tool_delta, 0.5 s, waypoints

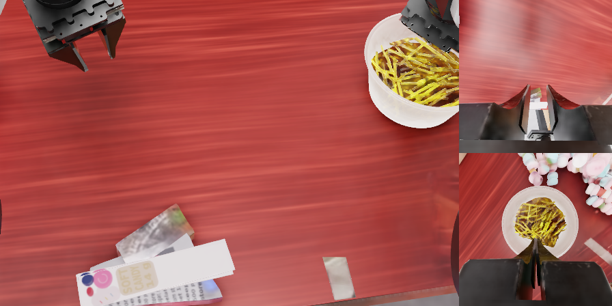R 277 560 529, 38 73 57, 77 8 -63, 0. L -108 535 461, 3 95 32, 88 -18 43, 26. Camera 690, 5 84 54, 100 -6 0

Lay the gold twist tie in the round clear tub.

R468517547487489499500 L500500500500500500499
